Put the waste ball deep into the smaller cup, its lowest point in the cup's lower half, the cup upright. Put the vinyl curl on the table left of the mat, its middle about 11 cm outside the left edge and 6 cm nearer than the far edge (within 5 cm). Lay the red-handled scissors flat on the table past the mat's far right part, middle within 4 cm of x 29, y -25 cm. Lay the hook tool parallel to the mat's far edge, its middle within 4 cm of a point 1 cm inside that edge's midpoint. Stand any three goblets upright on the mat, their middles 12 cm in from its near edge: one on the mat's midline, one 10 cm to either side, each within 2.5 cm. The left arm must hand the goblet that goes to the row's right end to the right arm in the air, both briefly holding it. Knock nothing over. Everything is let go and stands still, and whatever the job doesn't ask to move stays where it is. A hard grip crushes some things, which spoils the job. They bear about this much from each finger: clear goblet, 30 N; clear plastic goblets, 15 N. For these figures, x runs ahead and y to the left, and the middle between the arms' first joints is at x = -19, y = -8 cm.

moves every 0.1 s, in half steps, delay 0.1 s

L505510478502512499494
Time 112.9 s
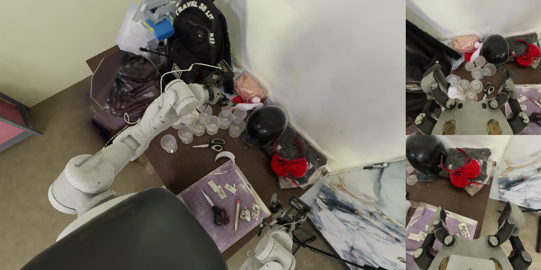C571 R585711252552557564578499437121e508707156 L524677360569558544554499416120e425690306

L511522456504522499494
L513536433507532499488
L518544417509540498490e440506492
L518552407509546498488e438502496
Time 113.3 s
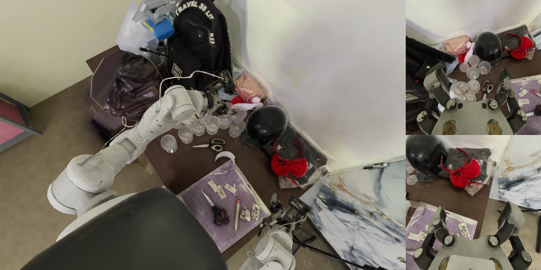C571 R585711252552557564578499437121e508707156 L529682347579554530534502406108e419692304

L516556405510546500491
L518554401508546501488
L520554400508548501491
L519552403510546500488
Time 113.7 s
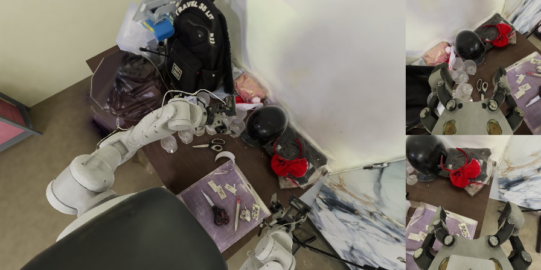C571 R585711252552557564578499437121e508707156 L533691328586552505500510400093e411692303

L518556404507546499490
L518556401507548499488
L518556404510546500491
L519552405510546500488
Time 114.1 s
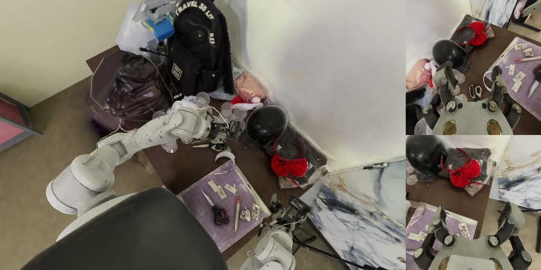C571 R585711252552557564578499437121e508707156 L537701308584551480467517407079e411692302

L521548401509548498491
L522548403509548498488
L521550401509546498490e541484526
L521548404509546498488e546478532
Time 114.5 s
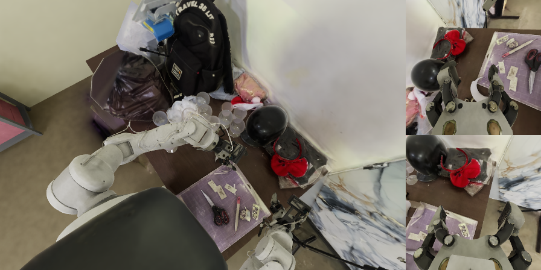C571 R585711252552557564578499437121e508707156 L542710287574551456439524425064e417692303

L516552405511548501491
L519550405510548500488
L521548401509548498490e577478516
L521548404510546500488e584464522
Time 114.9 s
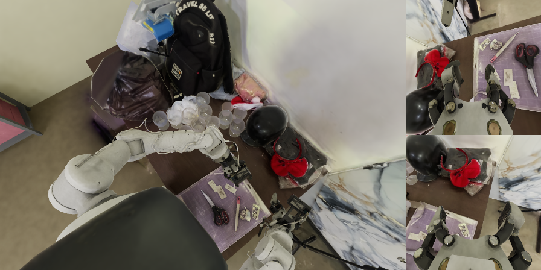C571 R585711252552557564578499437121e508707156 L546720267556553437417529452049e430688306

L519550408514548499491
L517548409512548498488
L517548412510544500491
L515542429510536500495
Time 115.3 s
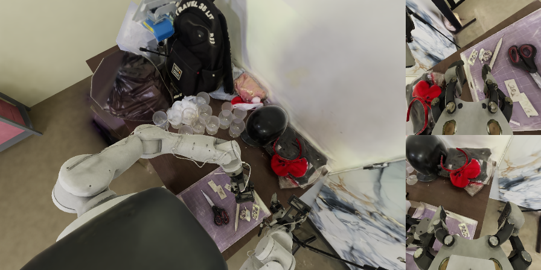C571 R585711252552557564578499437121e508707156 L550730245532558425407534487034e450680307

L512534442510530500500e584446489
L508520471506516501500e550458498
L502512499506506501500
L498504504
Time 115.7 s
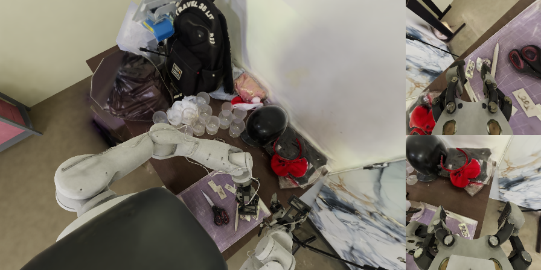C571 R585711252552557564578499437121e508707156 L551734240524560424406534497034e459675305

L498502501
hold
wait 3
L499514498
L498528497
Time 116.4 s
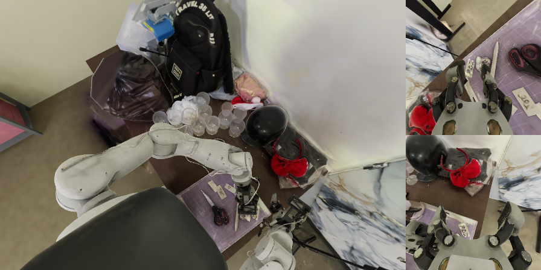C571 R585711252552557564578499437121e508707156 L551734240524560424406535497034e460675305

L496542495
L496552495e517494489
L498550497e520490489
L497546502
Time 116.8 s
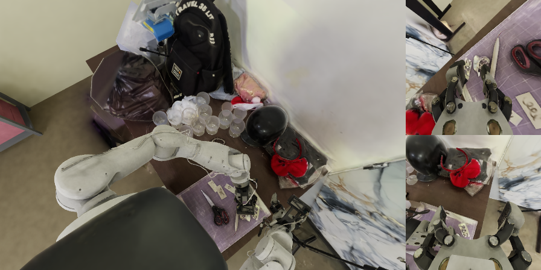C571 R585711252552557564578499437121e508707156 L551744239524560424406535497034e462675303

L500532500
L499524498
L498512497500500500494
L498504497500500500494
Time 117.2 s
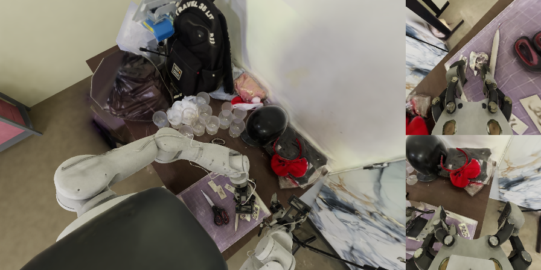C571 R585711252552557564578499437121e508707156 L551748240524560424406535497032e464675301

L499502498500500500488
L497502500500500500488
L497502500500500500488
L499502498498500501489
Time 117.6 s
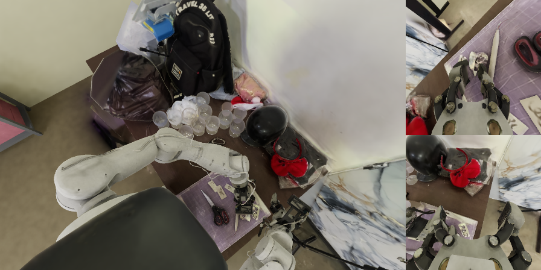C571 R585711252552557564578499437121e508707156 L551748240524560424406535498016e464675301

L499502498498500501491
L499502498501500502493
L499500498500500500495
L500500500500500500495
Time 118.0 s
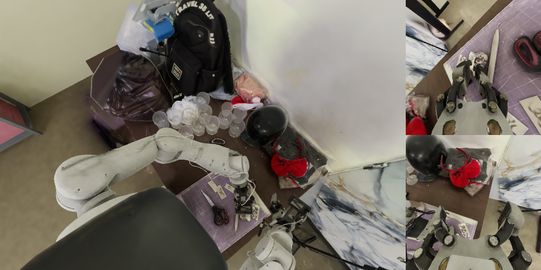C571 R585711252552557564578499437121e508707156 L551748239524560424406535498007e464675301

L501500502500500500495
L501500502500500500495
L500488500500500500504
L500476500
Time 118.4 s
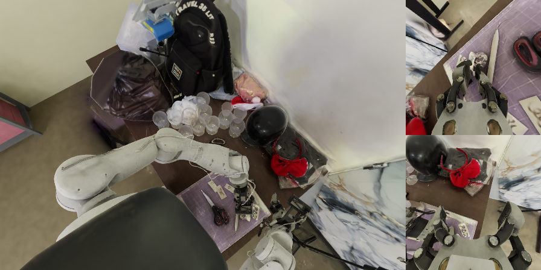C571 R585711252552557564578499437121e508707156 L550748239524561424406534498007e463674302

L503460500e499478524
L507448502e500472528
L501460504
L498466501
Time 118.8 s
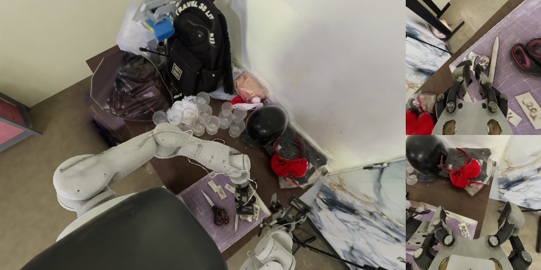C571 R585711252552557564578499437121e508707156 L551741239524561424406534498007e463672305

L502478499
L507486499
L506492501e505490503
L506492501e505490503
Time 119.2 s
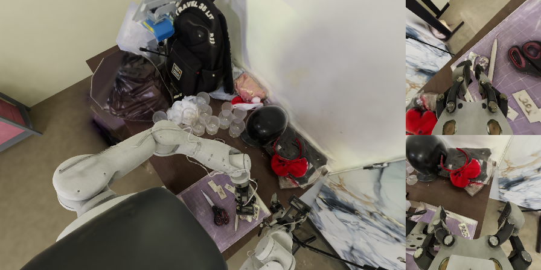C571 R585711252552557564578499437121e508707156 L551738239524560424406534497007e462670307

hold
hold
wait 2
L498490527506498501500
L497482557511498501500
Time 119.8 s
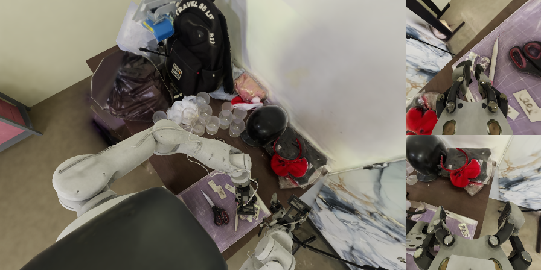C571 R585711252552557564578499437121e508707156 L550738241524562425406534498007e462668309

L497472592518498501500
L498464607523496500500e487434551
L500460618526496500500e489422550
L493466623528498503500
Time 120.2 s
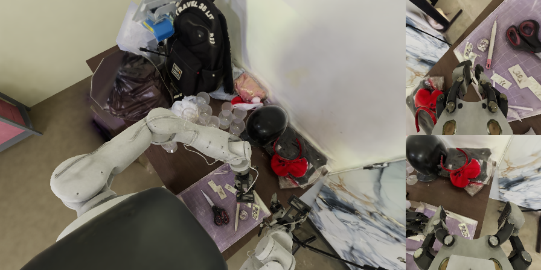C571 R585711252552557564578499437121e508707156 L549732261525572435406533501007e459659317

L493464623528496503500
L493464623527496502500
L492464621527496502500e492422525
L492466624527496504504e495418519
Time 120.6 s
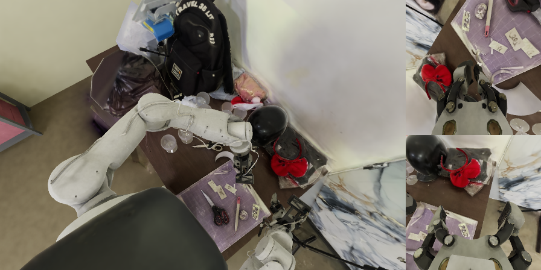C571 R585711252552557564578499437121e508707156 L548725284524583450405530504001e456646323

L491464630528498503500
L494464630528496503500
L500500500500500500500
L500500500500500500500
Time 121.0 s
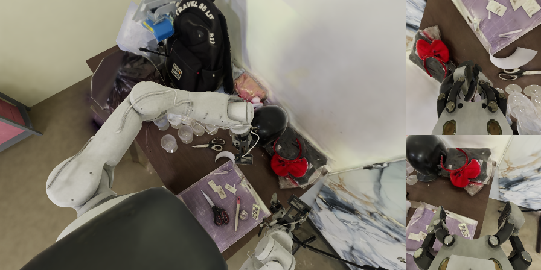C571 R585711252552557564578499437121e508707156 L547719303524589462404529506000e455636325

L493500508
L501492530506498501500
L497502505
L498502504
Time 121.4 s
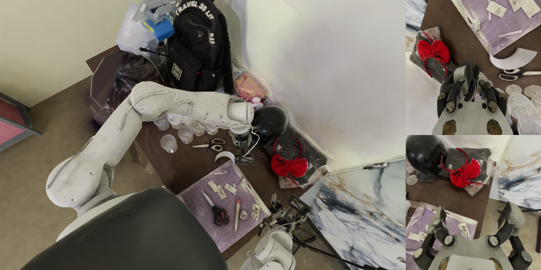C571 R585711252552557564578499437121e508707156 L547719303523590462404527508000e455636325

hold
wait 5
L496500501498488501514
L491502502497478502507
L487500500493470503506
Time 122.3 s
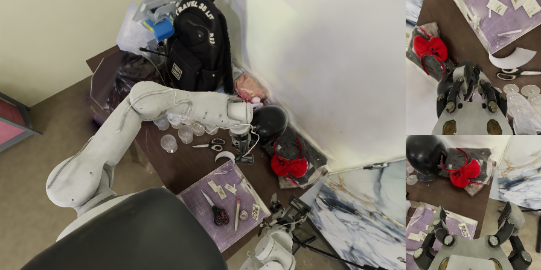C571 R585711252552557564578499437121e508707156 L546720305524590464403526500009e453636326

L486498498491464505500e473490514
L483498498489460506507e474476513
L479502509495460509505
L476504509493458508508
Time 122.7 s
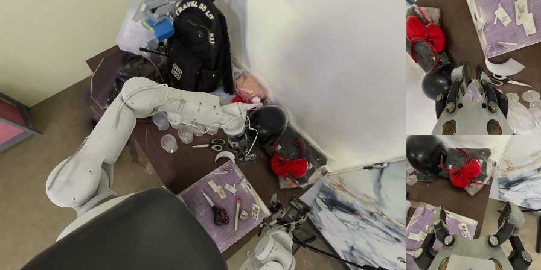C571 R585711252552557564578499437121e508707156 L542720305530589466407520470013e448635329

L478502505492458506505
L478504505492460509508e475486510
L480504503493460508505e478488507
L479502506493458508508
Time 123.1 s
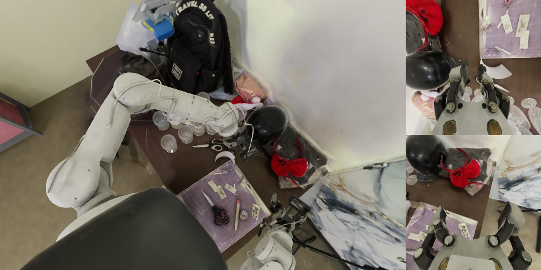C571 R585711252552557564578499437121e508707156 L538721307536589472422512438022e442634331

L478502505492458509506
L479502506493458508508
L478504505492458506506
L478502502491460507508
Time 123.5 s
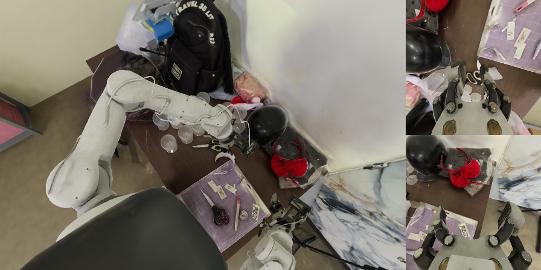C571 R585711252552557564578499437121e508707156 L534722308538590479442505419031e438633333

L480502501491462507505
L487498500494468505500
L490498500495474504500
L498496497496486501500e488514502
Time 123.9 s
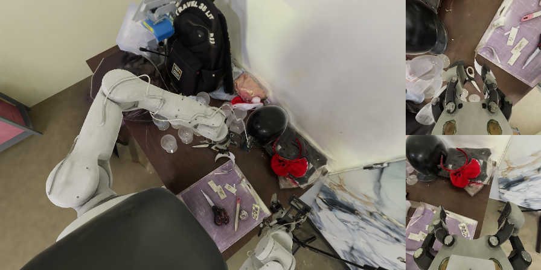C571 R585711252552557564578499437121e508707156 L530723309538591484463499407035e434634333

L500496497e493514501
L503496498
L503496500
L503496500
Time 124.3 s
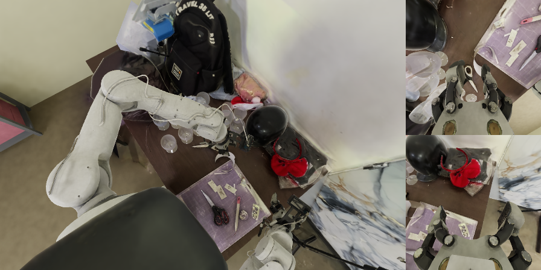C571 R585711252552557564578499437121e508707156 L530723309538591484464498407035e433635334

L503496500
hold
hold
hold
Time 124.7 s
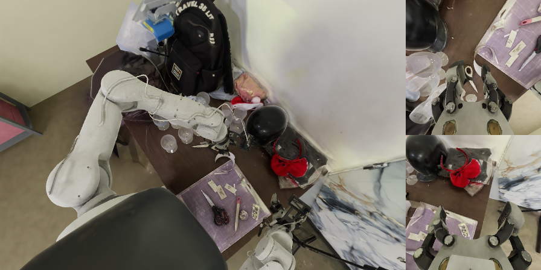C571 R585711252552557564578499437121e508707156 L530722309538591483465498407035e434636333

hold
L502516499
L502530499
L500546497
L497552500
L494540499
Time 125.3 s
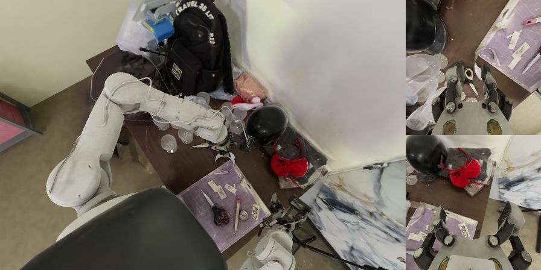C571 R585711252552557564578499437121e508707156 L531730309539591483465498407035e435639333

L494532499
L496532501
L494526499
L494514499501500502494
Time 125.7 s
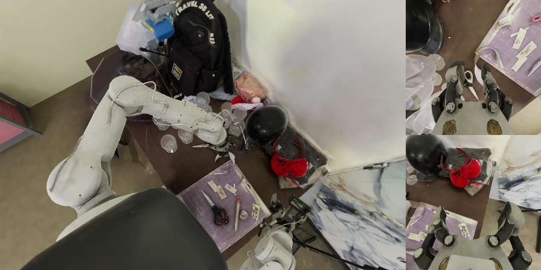C571 R585711252552557564578499437121e508707156 L531734309539591483465498406035e436641333

L497508500501500502494
L496506498501500502488
L496506498500500503488
L494506499500500503488
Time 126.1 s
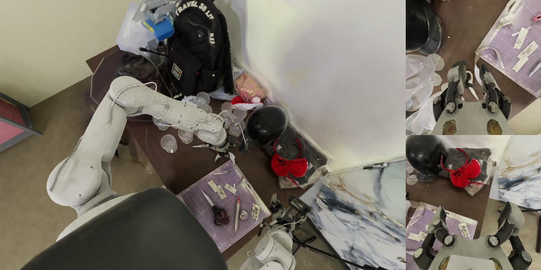C571 R585711252552557564578499437121e508707156 L531734309538591484465498406020e436641332

L497504500500500500488
L500502500500500500490
L498502501500500500492
L498500501500500500495
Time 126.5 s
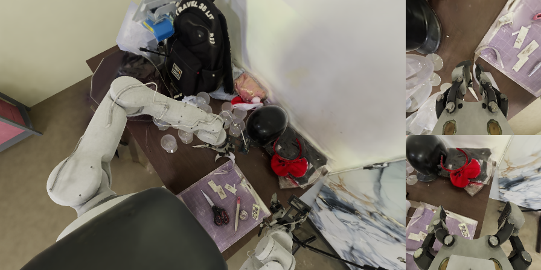C571 R585711252552557564578499437121e508707156 L531734309538591484465498406005e436641332

hold
hold
hold
hold
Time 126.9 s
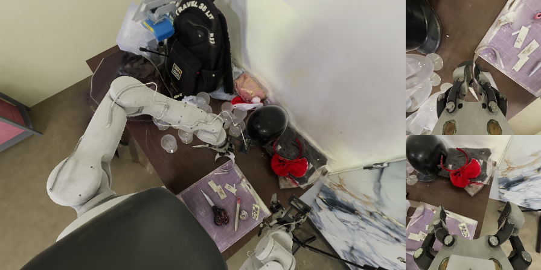C571 R585711252552557564578499437121e508707156 L530734309538591484465498406003e436640333

L500490500
L500480500
L503474500
L504470499
L507478499
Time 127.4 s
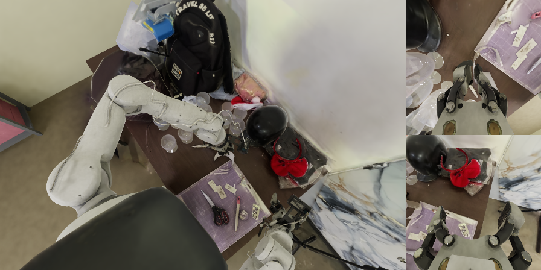C571 R585711252552557564578499437121e508707156 L529731309537591484465498407003e435640333

L507486499e496506501
L506492501
L506494498
L504494499
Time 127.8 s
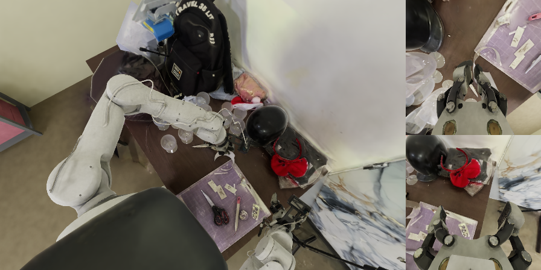C571 R585711252552557564578499437121e508707156 L530730309538591484465498407003e435640333

L506494501
L504496499
hold
hold
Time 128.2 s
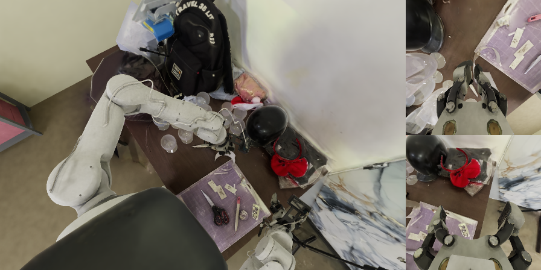C571 R585711252552557564578499437121e508707156 L530730309538591484465498407003e434640333

hold
L488500502500510500500
L477502500500520500500
L464504503500530500500
L454506503501538502500
L448508508501536502500
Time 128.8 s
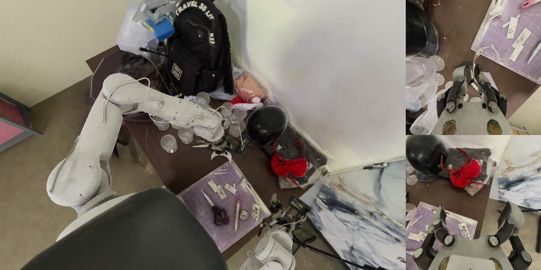C571 R585711252552557564578499437121e508707156 L525730308534591476445499417003e431639334

L449510510501534502500
L454516516500526503500
L461518521500518503500
L471518528501508502500
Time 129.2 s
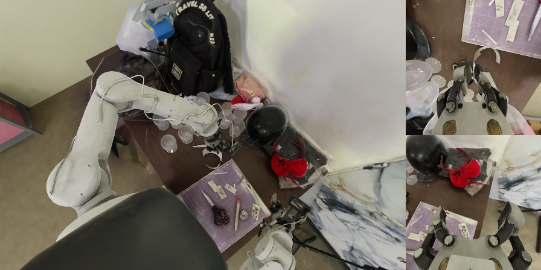C571 R585711252552557564578499437121e508707156 L517731311529591470429499430003e427638334

L477520526e484514500
L487516523e492512499
L499508518
L506502513
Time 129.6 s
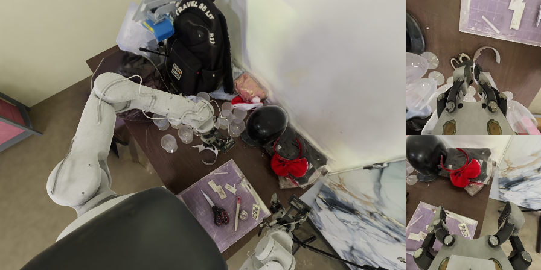C571 R585711252552557564578499437121e508707156 L514734316528591470429498430003e425639334

L505502509
L504500505500500500526
L501500502500500500526
L502500499499500498518
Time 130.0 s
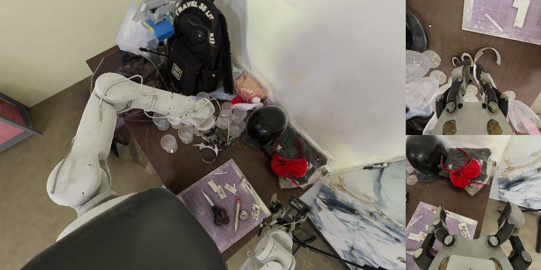C571 R585711252552557564578499437121e508707156 L514734317528591470429499430025e425640334

hold
hold
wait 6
L500484497500502500500
L503468495
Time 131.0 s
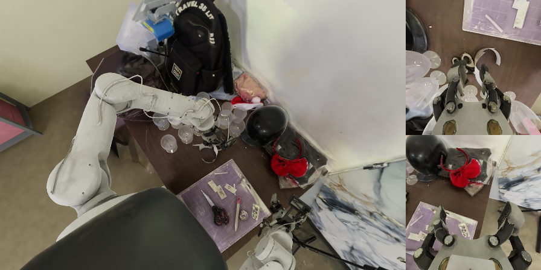C571 R585711252552557564578499437121e508707156 L514734317528591469428498430028e425639334

L519462482499510493500
L530468471498518488500
L545488451498528484500
L560504437497534480500
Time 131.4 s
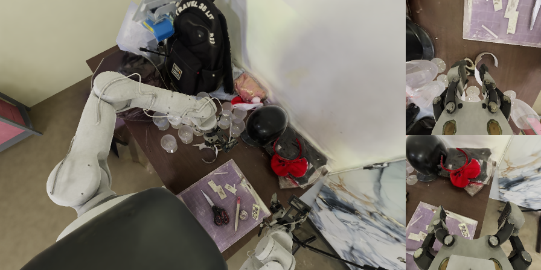C571 R585711252552557564578499437121e508707156 L520728311531588465420504440028e428639334

L561518426497536480500
L561522426495538478500
L563524424495540478500
L564524426497538477500
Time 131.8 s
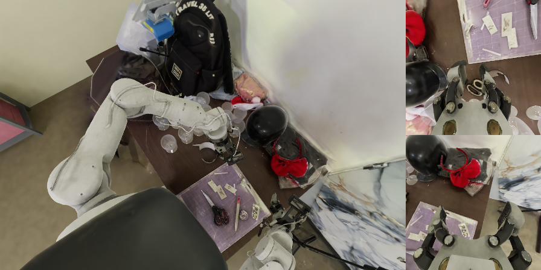C571 R585711252552557564578499437121e508707156 L534731296533582454408517464028e439645331

L562522427495536478505
L560522431497534480505e577514462
L550520444499528483500e570506462
L536522458500524487500
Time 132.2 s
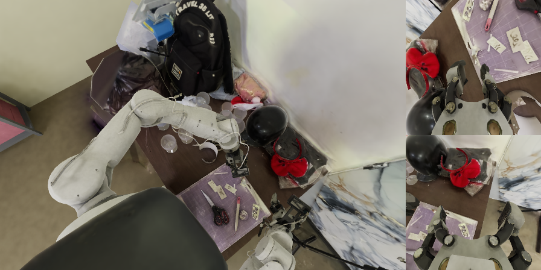C571 R585711252552557564578499437121e508707156 L546735282533575443406531487032e451650325

L519514482501512494500
L503510495
L496508501
L496506498
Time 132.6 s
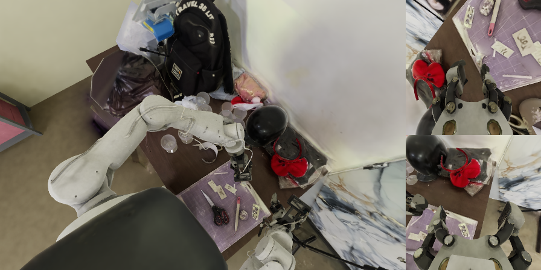C571 R585711252552557564578499437121e508707156 L549735279533574441407534491032e457651322

L496506498
L496506498
L497504500
hold
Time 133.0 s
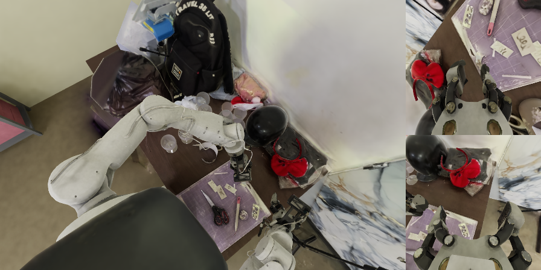C571 R585711252552557564578499437121e508707156 L549736279532574441406534492032e457651321

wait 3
L499510498501500507500
L499522498501498514500
L500534497502496516500
L499546498504496517500
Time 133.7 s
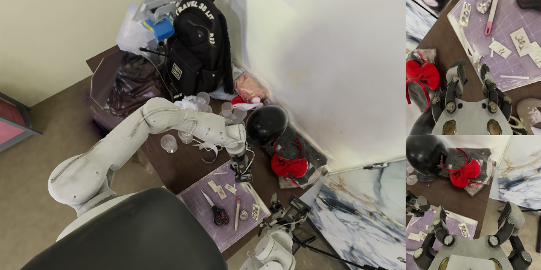C571 R585711252552557564578499437121e508707156 L548740279527577443404526491032e461652318

L499548498502498512500e532512469
L500546500501500507500e527512473
L498538507
L500528503
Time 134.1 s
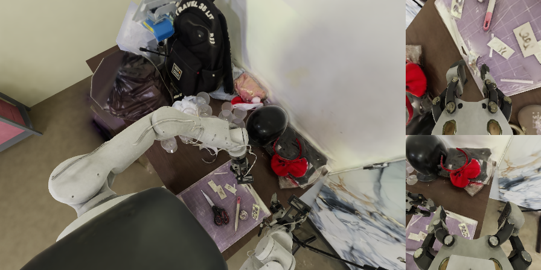C571 R585711252552557564578499437121e508707156 L548749279522579443403520490032e465655314

L498514501502500499494
L498506501502500499494
L498500501500500500488
L500500500500498500488
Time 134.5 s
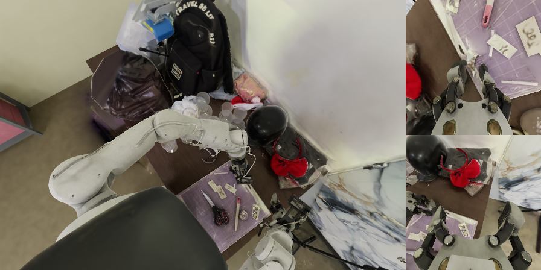C571 R585711252552557564578499437121e508707156 L548751279522580444403520491024e466656312

L500500500500498500488
L500498500499500498490
L503498500499500498492
L503500500500500500494
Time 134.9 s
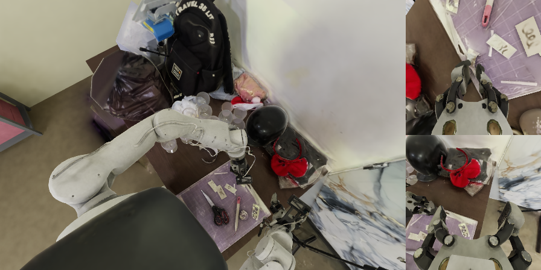C571 R585711252552557564578499437121e508707156 L548751279522580444403520490010e466656313

L502500499500500500495
L500498497500500500495
L500498500500500500495
L501486502499500498504
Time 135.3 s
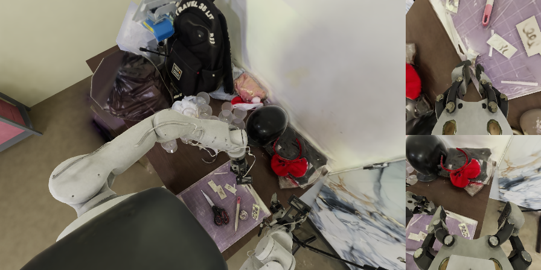C571 R585711252552557564578499437121e508707156 L548751279522580444403520490009e465655313

L501476502
L501462502e500464516
L502454499e500456516
L498464507
